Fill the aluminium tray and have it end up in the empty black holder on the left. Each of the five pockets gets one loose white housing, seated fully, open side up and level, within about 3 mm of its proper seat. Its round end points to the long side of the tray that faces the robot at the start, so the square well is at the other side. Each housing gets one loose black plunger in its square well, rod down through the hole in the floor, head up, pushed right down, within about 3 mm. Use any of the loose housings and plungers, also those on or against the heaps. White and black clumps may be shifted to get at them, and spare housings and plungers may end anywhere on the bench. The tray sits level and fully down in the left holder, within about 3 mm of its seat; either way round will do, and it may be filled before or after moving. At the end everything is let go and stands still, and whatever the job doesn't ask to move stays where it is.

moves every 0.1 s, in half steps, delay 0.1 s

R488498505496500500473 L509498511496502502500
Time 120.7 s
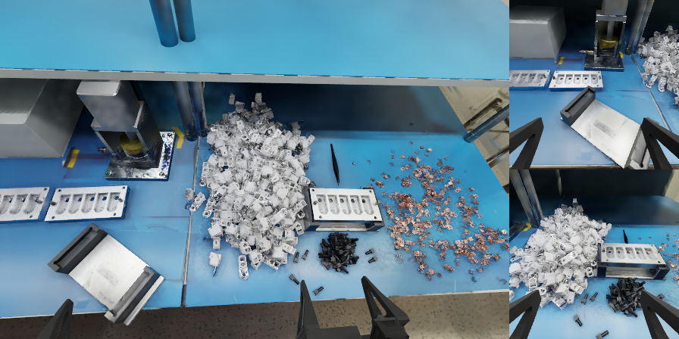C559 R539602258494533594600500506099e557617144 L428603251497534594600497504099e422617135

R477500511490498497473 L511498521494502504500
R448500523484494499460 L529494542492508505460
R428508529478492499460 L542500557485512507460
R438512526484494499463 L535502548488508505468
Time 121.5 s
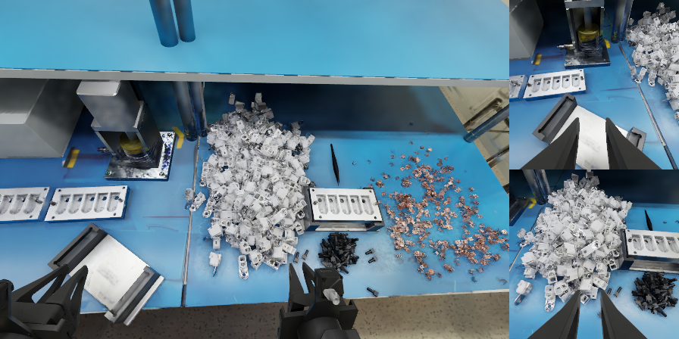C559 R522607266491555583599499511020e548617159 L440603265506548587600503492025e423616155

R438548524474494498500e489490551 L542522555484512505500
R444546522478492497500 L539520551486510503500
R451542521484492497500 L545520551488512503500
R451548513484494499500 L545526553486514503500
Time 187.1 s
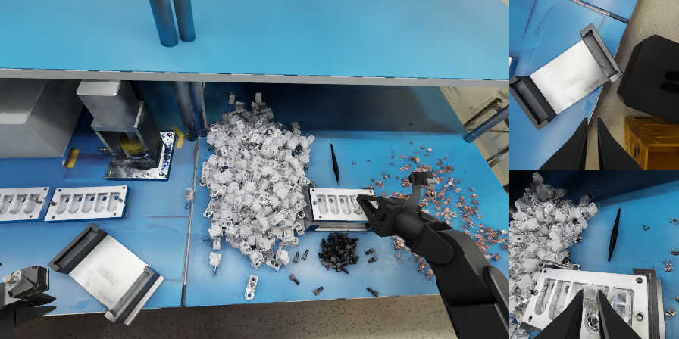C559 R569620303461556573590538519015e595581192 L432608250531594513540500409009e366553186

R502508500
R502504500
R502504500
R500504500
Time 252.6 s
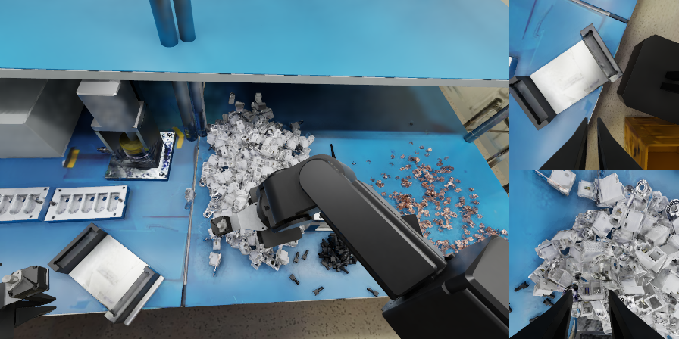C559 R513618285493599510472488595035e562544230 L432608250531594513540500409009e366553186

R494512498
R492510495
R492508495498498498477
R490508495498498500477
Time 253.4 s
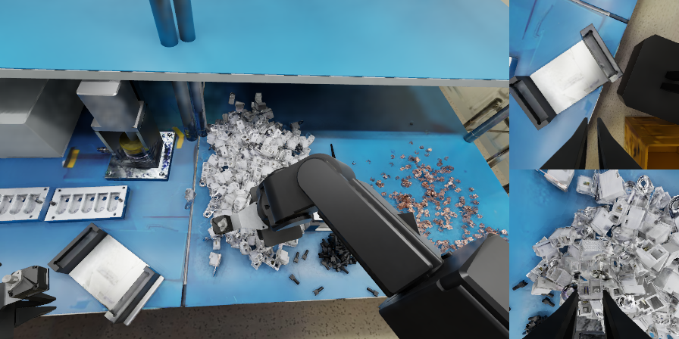C559 R514619286494599510472489595024e561544230 L432608250531594513540500409009e366553186

R492498495
R492494495
R494480496
R494468496
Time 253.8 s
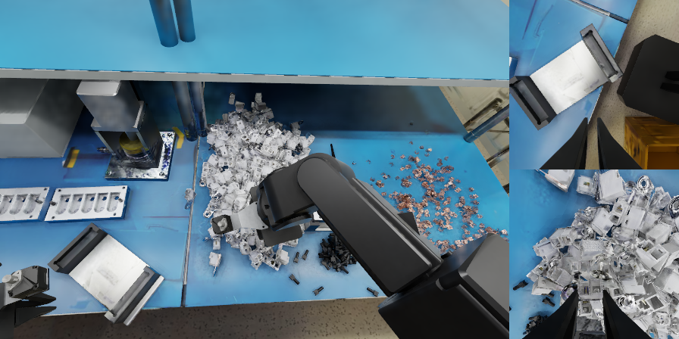C559 R514619285494599509473490596024e561544231 L432608250531594513540500409009e366553186

R498468498
R498468502
R500476502
R504482502
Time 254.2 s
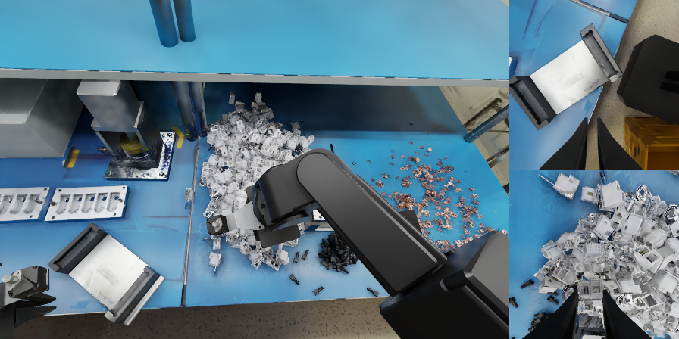C559 R512616285494599508472490595024e561543231 L432608250531594513540500409009e366553186

R504486502
R504486504
R506486504
R506484504
R506488502
R504492502
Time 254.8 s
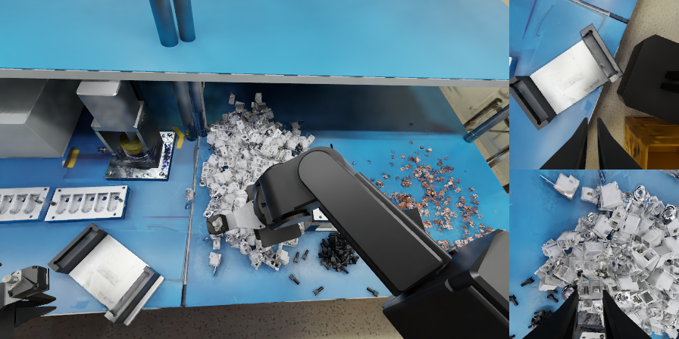C559 R513615285494599509471490595024e561542231 L432608250531594513540500409009e366553186

R500496500
hold
hold
hold
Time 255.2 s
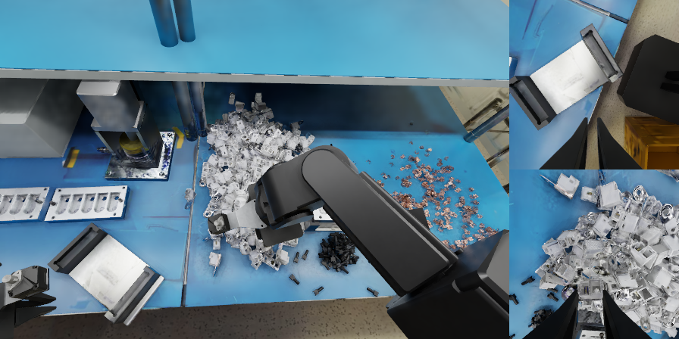C559 R513614285493599509471490595024e562542230 L432608250531594513540500409009e366553186

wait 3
R500494498
R500488498
R499480488502502502490
R498474476
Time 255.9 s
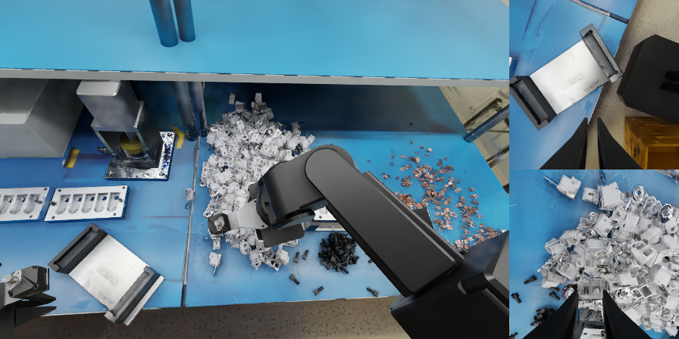C559 R512612284493599509473490596024e565542229 L432608250531594513540500409009e366553186

R498480464503504510490
R495490458503508518490
R497506452503508522490
R495516454500510526490
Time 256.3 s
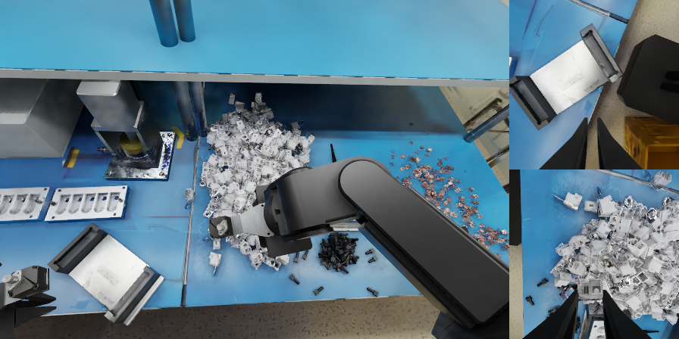C559 R513607278483598514482483597024e576544225 L432608250531594513540500409009e366553186

R491516455500510528490
R493514457500510528490
R493518457500510526490
R495522460498512526490
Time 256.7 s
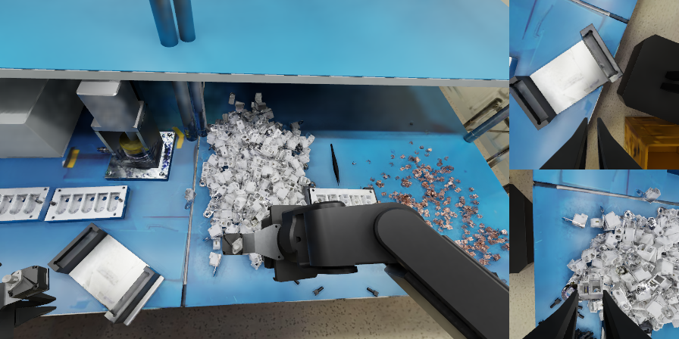C559 R512609272464592517496480598024e587551217 L432608250531594513540500409009e366553186

R497526462498510528490
R498528466498512528490
R502532468496512526490
R498534468496510526490
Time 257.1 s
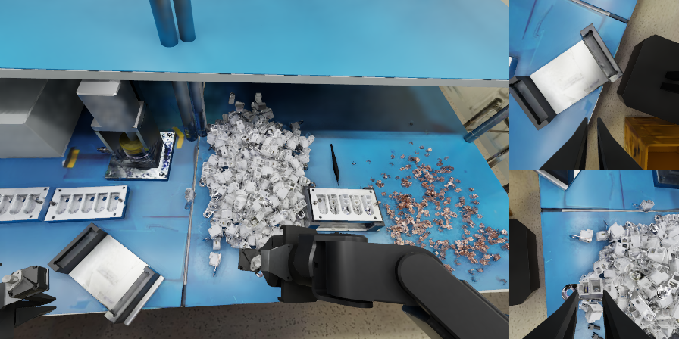C559 R510612266447582520509482598024e594559209 L432608250531594513540500409009e366553186

R500536474496512526490
R500536474494512526490
R502538476494512526490
R501540478494510526490
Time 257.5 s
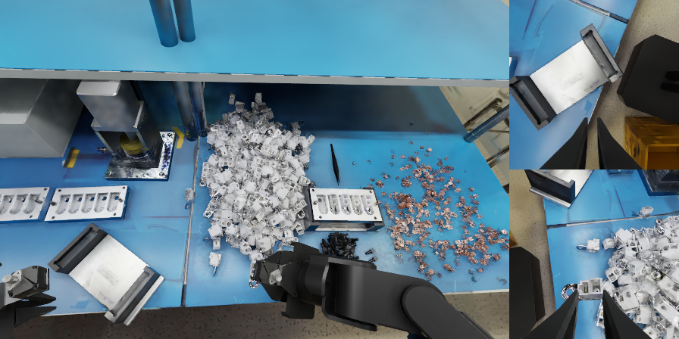C559 R510616263434571524520486597024e597565203 L432608250531594513540500409009e366553186

R503542480492510526490
R507546486490510525490
R513554493491512519490
R516558497491512513490
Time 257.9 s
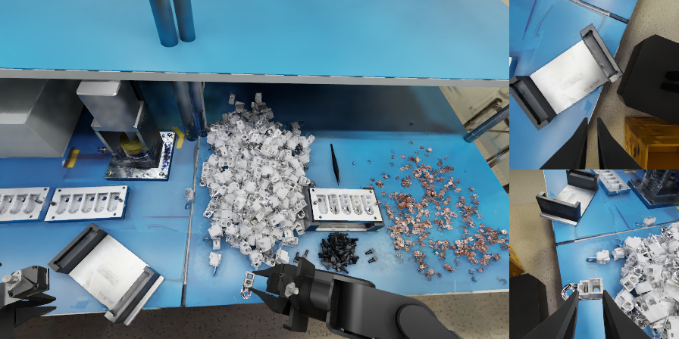C559 R508621259420555525527495596024e599571197 L432608250531594513540500409009e366553186

R508548495493506510490
R506542498496504502490
R504536500e488522493
R498536496496502502490
